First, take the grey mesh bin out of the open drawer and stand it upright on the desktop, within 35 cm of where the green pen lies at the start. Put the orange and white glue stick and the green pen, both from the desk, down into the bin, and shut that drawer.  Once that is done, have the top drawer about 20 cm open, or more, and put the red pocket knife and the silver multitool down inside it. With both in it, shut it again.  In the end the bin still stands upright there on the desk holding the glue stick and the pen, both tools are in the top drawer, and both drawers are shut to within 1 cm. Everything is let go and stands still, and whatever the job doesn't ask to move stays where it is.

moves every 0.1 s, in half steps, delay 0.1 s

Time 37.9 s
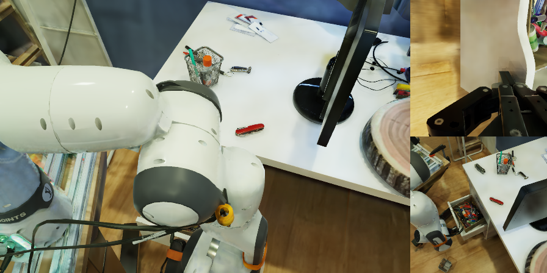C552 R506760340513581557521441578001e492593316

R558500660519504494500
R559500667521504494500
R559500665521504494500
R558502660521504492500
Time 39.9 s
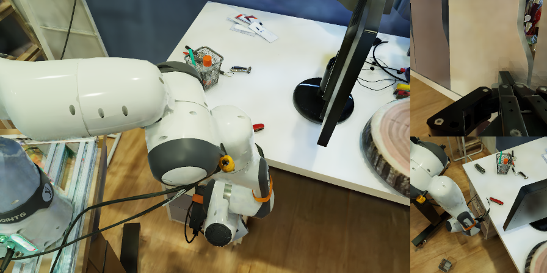C552 R523760388516569571517427567001e489602335

R431422435521488492515e524428448
R402380451531484493540e528402437
R387348479537482492533
R382324510542478493540
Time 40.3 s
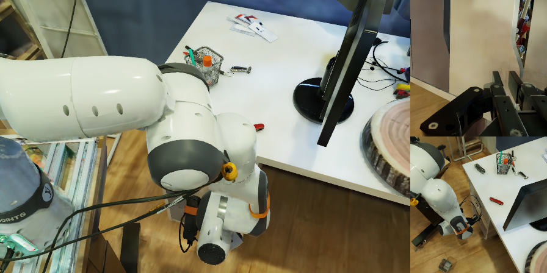C552 R512751382512558580510419557022e491596330

R382314531543478493540
R404316551543478493540
R427324562542480493540
R465364556531486493540
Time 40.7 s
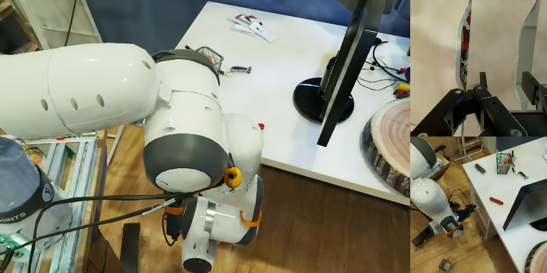C552 R498728388503538592504408538056e493585324

R491402545522492496533
R503438524511498496524
R502462510505500497516
R498474502504502497507
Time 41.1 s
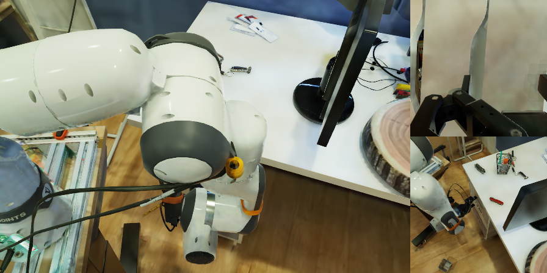C552 R497719394500531595501405531089e493579324

R498478498
R498480498
R500480500
R502482500
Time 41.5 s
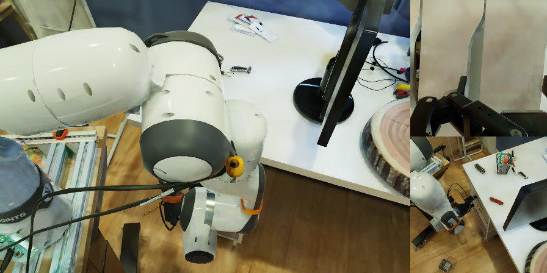C552 R496718394500530595501405530088e493579324

R504486499
R502490500
R502496500
hold
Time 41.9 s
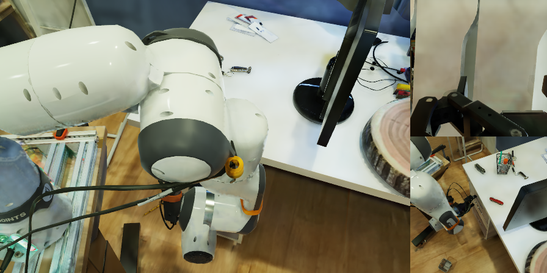C552 R497716394501529596500404529088e493577323

hold
R500504502
R500504502
R500504500
R500504500
R500504500
R500504500
R500504500
R504506509
R506508519502500502500
R508510529
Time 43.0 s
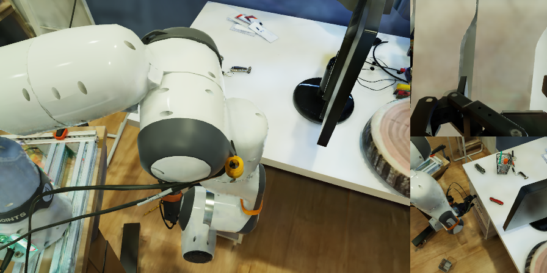C552 R497715394501529596500404529088e493577323

R511512534504500501500
R513520534508500500500
R512528530513500501500
R510534527517500503500
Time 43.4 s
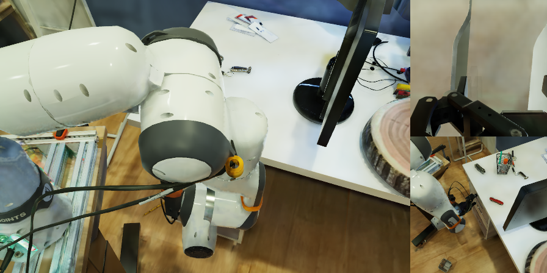C552 R498715399501526597499403526088e493579323

R507538523521500502500
R505532525523498503500
R505524525525498503500
R510514527523498501500
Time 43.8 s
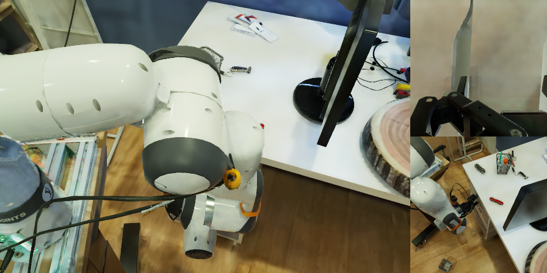C552 R498717402502516599499401516088e493587323

R512506528521498502500
R510504520515498503500
R507502513509496504500
R503504504507496505487
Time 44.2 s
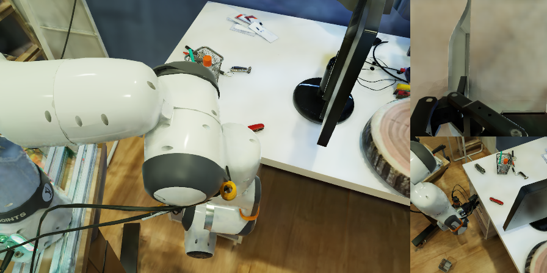C552 R499717406503509600499400509088e492592323

R500504498505496505486
R499504494505496505475
R498502492505496505477
R490502473505496505477e499510494
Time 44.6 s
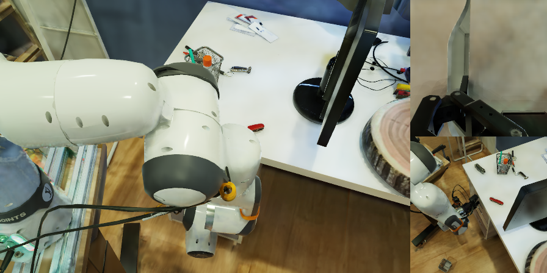C552 R500717406503509600499400509084e492592323

R484502454505496505477e499508486
R469502412505496505490
R458502376503496504490
R447502346
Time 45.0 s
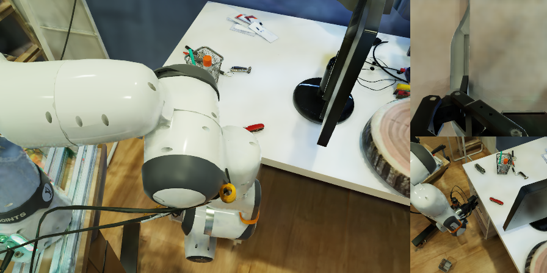C552 R497717400502508600499400508084e492593320

R441502326
R438502319
R438502319
R442504332
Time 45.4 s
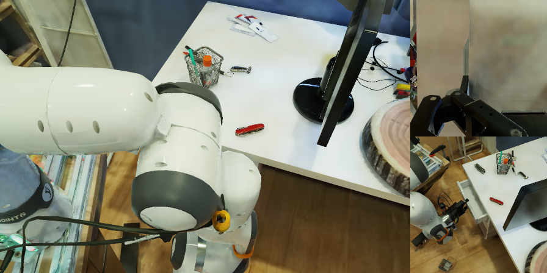C552 R489717376501507600499400507083e491593311

R448504347
R459508382e482514432
R469512408e484516442
R480512445500498502514
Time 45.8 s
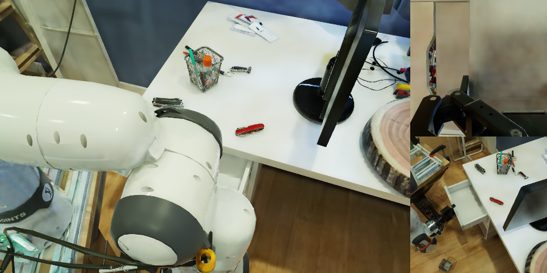C552 R483717357503507600499400507084e490593301

R489512468501496504505
R494518479491494504505
R494524483482494504500
R494526481466494505500
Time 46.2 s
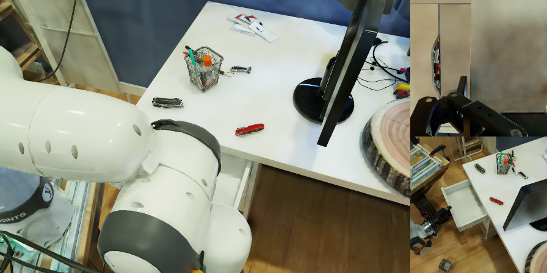C552 R482718353504508600499400508089e489592298

R495524475452494504500
R493522467438494505500
R493520458427494503500
R490500453433494504500
